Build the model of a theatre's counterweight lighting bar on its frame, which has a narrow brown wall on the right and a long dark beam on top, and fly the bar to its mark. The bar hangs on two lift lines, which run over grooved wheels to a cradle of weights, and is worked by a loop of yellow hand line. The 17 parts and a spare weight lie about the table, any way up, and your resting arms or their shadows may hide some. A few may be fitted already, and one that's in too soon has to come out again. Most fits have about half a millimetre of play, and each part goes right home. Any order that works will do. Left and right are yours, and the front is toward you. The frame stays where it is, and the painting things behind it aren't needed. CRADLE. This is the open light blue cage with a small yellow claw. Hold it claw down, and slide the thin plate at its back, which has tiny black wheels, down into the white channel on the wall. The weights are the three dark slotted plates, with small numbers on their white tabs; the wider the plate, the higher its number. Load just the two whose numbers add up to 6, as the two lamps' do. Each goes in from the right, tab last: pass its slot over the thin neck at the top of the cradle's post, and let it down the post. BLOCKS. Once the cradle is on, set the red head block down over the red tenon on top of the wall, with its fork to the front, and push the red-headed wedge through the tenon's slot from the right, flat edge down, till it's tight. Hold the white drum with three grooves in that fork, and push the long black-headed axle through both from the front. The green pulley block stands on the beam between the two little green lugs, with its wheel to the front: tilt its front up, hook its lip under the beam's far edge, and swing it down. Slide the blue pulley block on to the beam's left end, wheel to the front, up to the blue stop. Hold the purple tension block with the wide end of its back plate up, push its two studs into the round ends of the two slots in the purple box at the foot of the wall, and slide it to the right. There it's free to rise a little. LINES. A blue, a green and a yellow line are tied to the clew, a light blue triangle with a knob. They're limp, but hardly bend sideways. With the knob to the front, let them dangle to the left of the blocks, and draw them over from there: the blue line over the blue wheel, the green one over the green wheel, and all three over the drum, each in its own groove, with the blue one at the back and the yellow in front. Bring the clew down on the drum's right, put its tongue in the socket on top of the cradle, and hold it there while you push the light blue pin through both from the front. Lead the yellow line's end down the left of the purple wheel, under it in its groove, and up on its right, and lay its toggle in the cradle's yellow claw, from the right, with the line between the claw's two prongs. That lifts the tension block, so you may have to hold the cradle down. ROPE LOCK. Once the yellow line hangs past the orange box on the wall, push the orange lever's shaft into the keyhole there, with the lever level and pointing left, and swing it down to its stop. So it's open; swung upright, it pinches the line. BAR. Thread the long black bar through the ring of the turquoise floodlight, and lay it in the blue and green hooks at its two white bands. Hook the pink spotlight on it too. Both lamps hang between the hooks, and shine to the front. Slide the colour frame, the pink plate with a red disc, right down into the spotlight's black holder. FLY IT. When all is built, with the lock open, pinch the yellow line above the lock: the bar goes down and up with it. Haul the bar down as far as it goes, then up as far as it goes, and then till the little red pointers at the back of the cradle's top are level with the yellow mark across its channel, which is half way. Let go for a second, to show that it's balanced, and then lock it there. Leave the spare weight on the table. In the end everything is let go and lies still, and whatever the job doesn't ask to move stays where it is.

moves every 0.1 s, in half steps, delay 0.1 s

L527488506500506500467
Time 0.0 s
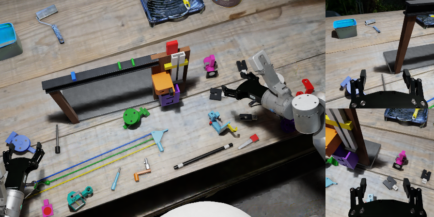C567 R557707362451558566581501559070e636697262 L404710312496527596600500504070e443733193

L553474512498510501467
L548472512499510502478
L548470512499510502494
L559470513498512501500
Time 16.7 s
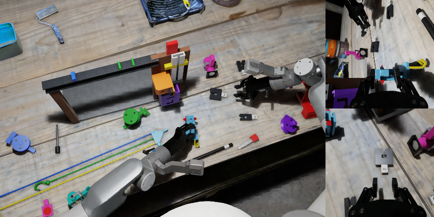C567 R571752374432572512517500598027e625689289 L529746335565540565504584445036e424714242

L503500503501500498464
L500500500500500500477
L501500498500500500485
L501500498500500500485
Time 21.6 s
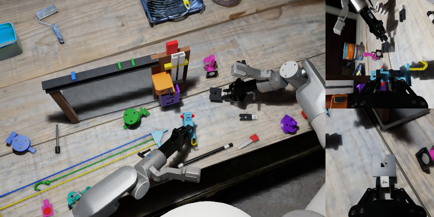C567 R560754371431572510515501599016e624688290 L525732330567527570502593462016e417711237

R485456445 L490486472519504499490
R481456444502496501490 L493486475519504499490
R482458442 L493488475518504501490
R488470463 L497492482512502502490
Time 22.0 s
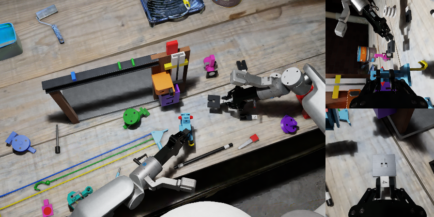C567 R556746359431572508513501599016e632682283 L523728326569516571501597477016e414710232

R490470464500496500490 L499492483513502500490
R483462453 L500484479517504499490
R481456446502496501490 L499488477518504501490
R489470461 L499492483512502502490
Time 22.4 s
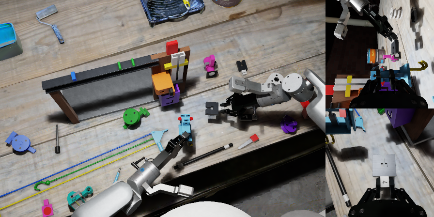C567 R553739349431572506510501599016e637677278 L522724323570508571500599489016e412709229

R488470463 L503492484511502499490
R483462453502498501490 L504484480517504499490
R481456444 L504486478518504501490
R488470463 L503492484512502502490
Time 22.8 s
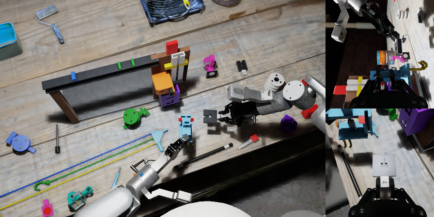C567 R550733340430572505509501600016e640670273 L522721320571500570499600500016e411709228

R489474466502496501490 L502500492
R486470462 L501502496
R486468464
R490474472
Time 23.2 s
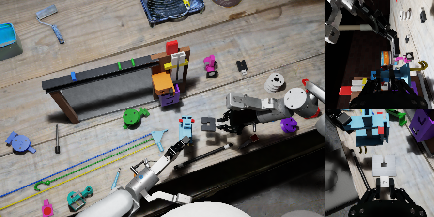C567 R547728332430572504508501600016e642665269 L522721319572499570499600502016e411709227

R490478478502498501490
R488482486
R484486491
R485488495
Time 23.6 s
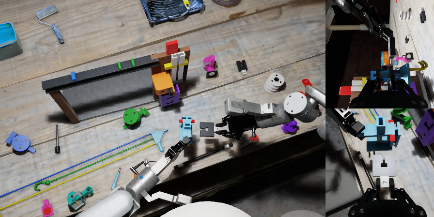C567 R545726328430572504507501600016e643662268 L522721319571499570499600502016e411709227

R487488496
R485488495
R485488495
R485488495
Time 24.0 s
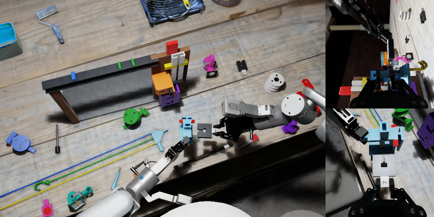C567 R543725327431572504507501600016e643663268 L522721319571499570499600502016e411709227

R488490498
R494492500
R495494503
R495494503
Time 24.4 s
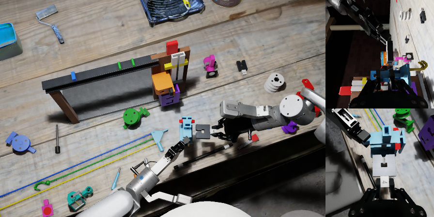C567 R542724327430572504507501600016e643663268 L522721319571499570499600502016e411709227

R495494503
R497494503
R498496501
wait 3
R487496500500498500490
R476496503
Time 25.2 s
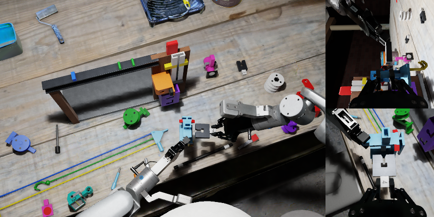C567 R541723327430572504507501600016e642664269 L522721319571499570499600502016e411709227

R472496502502496501490
R474496503
R476498503
R477498501
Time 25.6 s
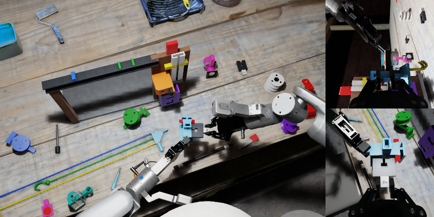C567 R536723327430571503505500600016e641668272 L522721319571499570500600502016e411709227

R479498500
R481500501
R485500502
R487500500
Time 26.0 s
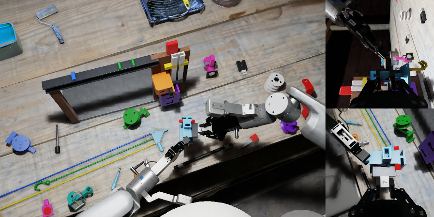C567 R532723327430571503505500600016e639671275 L522721319571499570500600502016e411709227

R487500500
R485500500
R489500501
R496500501
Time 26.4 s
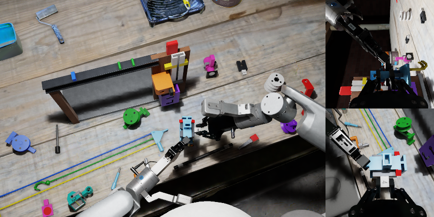C567 R530723327430571503505500600016e638673276 L522721319571499570500600502016e411709227

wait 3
R502500501
R502498501502498501490
hold
hold
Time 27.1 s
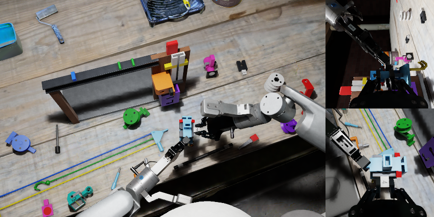C567 R529723327430571503504499600016e638673277 L522721319571499570500600502016e411709227

R502504501
R502508501
R502514501
R502516501
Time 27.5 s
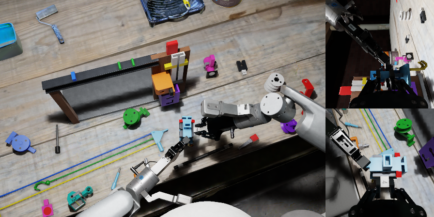C567 R530723328430571504504499600016e638673277 L522721319571499570499600502016e411709227

R502518501
R501518498
R501518498
R501518498
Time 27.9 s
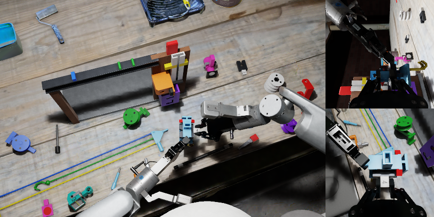C567 R530726328430571504504499600016e638674277 L522721319571499570499600502016e411709227

R500518500
R500520500
R501514498
R501508498
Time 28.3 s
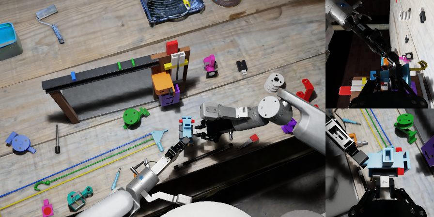C567 R530729328430571504504499600016e638674277 L522721319571499570499600502016e411709227

hold
hold
hold
hold
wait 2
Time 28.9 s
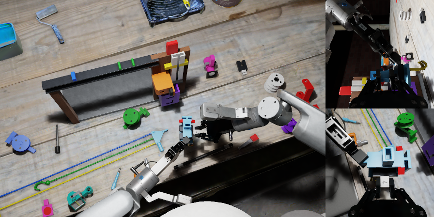C567 R530729328430571503504499600016e638674277 L522721319571499570499600502016e411709227

hold
hold
R500500500500500500514
R500500500500500500512
R500500500500500500509
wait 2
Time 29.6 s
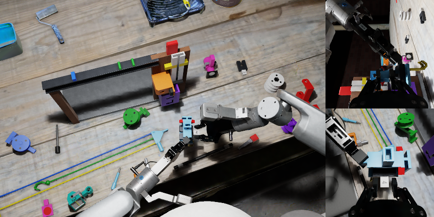C567 R530729328430571503504499600026e638674276 L522721319571499570499600502016e411709227

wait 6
R513486500
R527474500
R549486511501500498500
R563508521500500494500
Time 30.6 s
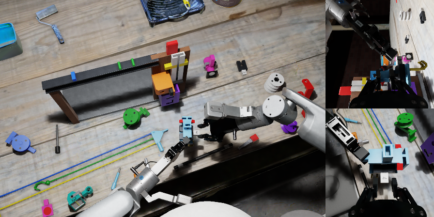C567 R534726328429571503503499600026e639671274 L522721319571499570499600502016e411709227

R561518525498502491500
R558520524498500493500
R561524525500500494500
R565528526498502491500
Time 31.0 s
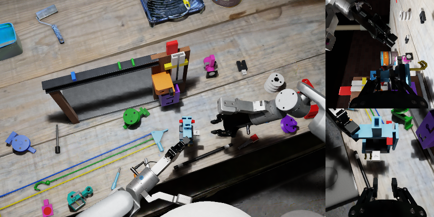C567 R546730333433574503503499600026e641668272 L522721319571499570499600502016e411709227

R568528525497500491500
R567528526498500491500
R565528528498502491500
R563528525498500491510
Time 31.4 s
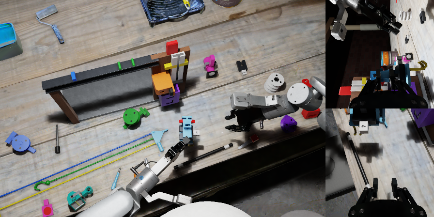C567 R559736338438578502502500600026e641668271 L522721319571499570499600502016e411709227

R563528525498500493510
R561526525498500493507
R563528525498500491500
R561526525498500493500
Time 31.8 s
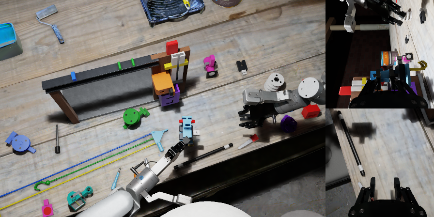C567 R572741343443582501502500600036e641669272 L522721319571499570499600502016e411709227

R559524526498500493500
R561526527498500493500
R555524525498500493500
R548520521
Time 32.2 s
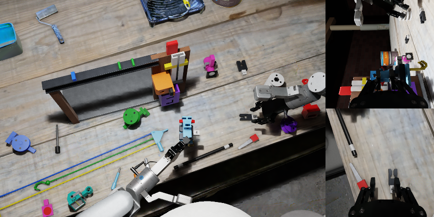C567 R585747349447585499501502600036e639672274 L522721319571499570499600502016e411709227

R535514517499500496500
R531512514
R522508511
R520508508501500498500
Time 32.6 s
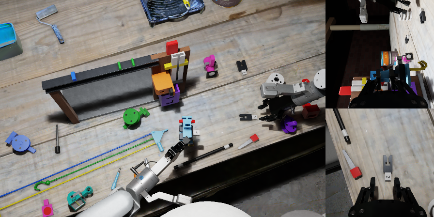C567 R591749352449586499501502600036e638674276 L522721319571499570499600502016e411709227

R517508505
R515506505499500498500
R513504504
R511504505
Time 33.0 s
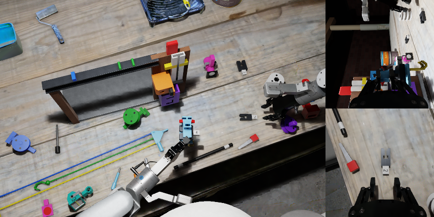C567 R594751353450587499501502600036e638675277 L522721319571499570499600502016e411709227

R513504506
R511504503499500498500
R506502502
hold
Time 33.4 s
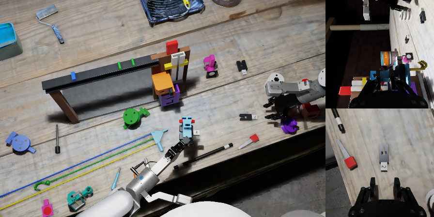C567 R596751354451587499501502600036e637675278 L522721319571499570499600502016e411709227

hold
hold
R503486484506488493500
R505474470514476489500
R506474475517470486500
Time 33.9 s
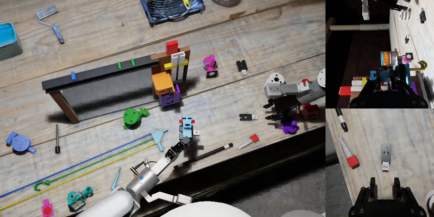C567 R596749351454589499493498600036e638673276 L522721319571499570499600502016e411709227

R506484481515470486500
R495486488514470488500
R496488493516470488500
R493488496516470488500
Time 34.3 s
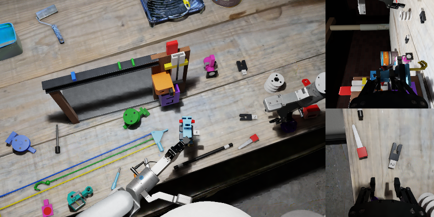C567 R596747348464593499470489595036e640670273 L522721319571499570499600502016e411709227

R497490497515470486500
R492490498514470488500
R492490500514468489500
R491492502516468488500
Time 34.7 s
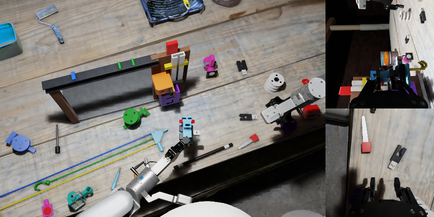C567 R596746347473596502448484584036e641669273 L522721319571499570499600502016e411709227

R491492502514470488500
R492492500514468488500
R491494502514468488500
R489494503512468489500
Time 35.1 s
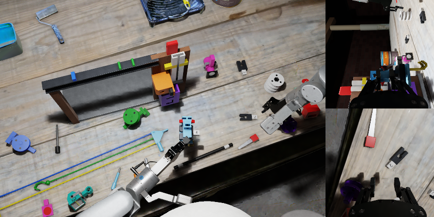C567 R595745348482598507429482568036e641668273 L522721319571499570499600502016e411709227

R489492503512468489500
R486492504512468489500
R484494504512468487500
R484494504512468487500
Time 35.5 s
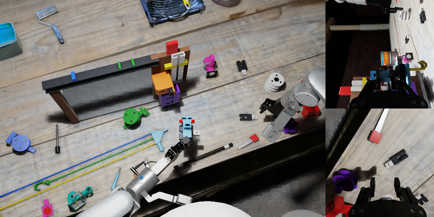C567 R594744349490599512414485548036e640669273 L522721319571499570499600502016e411709227

R482492503512468489500
R486492504512468489500
R486492504512468487500
R485492502510468486500
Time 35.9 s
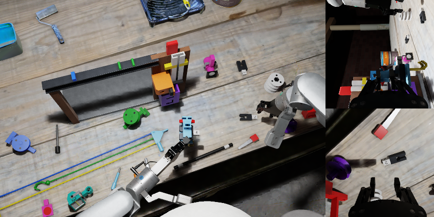C567 R592743350496598519404492526036e640669274 L522721319571499570499600502016e411709227

R483492501510468486500
R485490502510468486500
R485490502510468486500
R489494501506482493500
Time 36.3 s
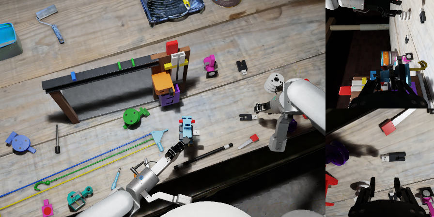C567 R590741351502597526400501503036e640670274 L522721319571499570499600502016e411709227

R492500498
hold
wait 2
R501504498494512505495
R504506499488526511495
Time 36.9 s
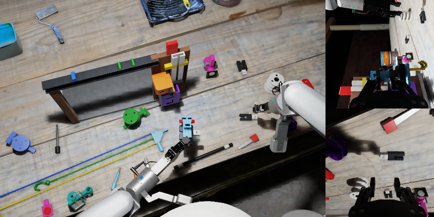C567 R589742350501597523400499507034e639670275 L522721319571499570499600502016e411709227

R507506506488532513500
R508506509488532511500
R507506506488530511500
R507506506488532513500
